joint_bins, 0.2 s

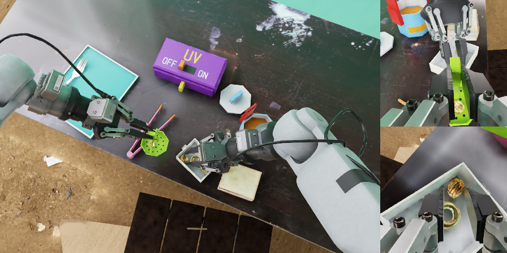R joints 23 74 -88 53 55 16 -56, 536 87 17, -16 66 -73, 90 40 16, 22. L joints -11 -35 57 -66 -56 -5 71, 543 173 122, 4 -85 -53, -100 -6 2, 9. Camera 368 34 863, 28 8 -96, 28 -96 0

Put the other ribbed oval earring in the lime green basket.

124 128 136 127 121 125 127 52 128 128 128 128 128 128 128 0
